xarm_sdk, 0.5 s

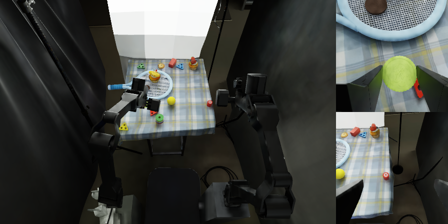R 352 -254 283, 76 1 -65, -2 -100 -3, 86. L 467 142 61, 52 -14 -84, -24 -97 0, 38. Camera -132 23 927, 53 0 -85, -1 -100 0
right.set_servo_cartesian([352.0, -253.5, 283.5, -177.2, -49.7, -3.2])
right.set_gripper_position(850)
left.set_servo_cartesian([467.5, 141.6, 61.1, 179.7, -32.8, -14.0])
left.set_gripper_position(373)

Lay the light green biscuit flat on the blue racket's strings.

right.set_servo_cartesian([352.0, -253.5, 283.5, -177.2, -49.8, -3.2])
left.set_servo_cartesian([548.1, 109.0, 60.3, 179.7, -32.7, -14.6])
left.set_gripper_position(271)
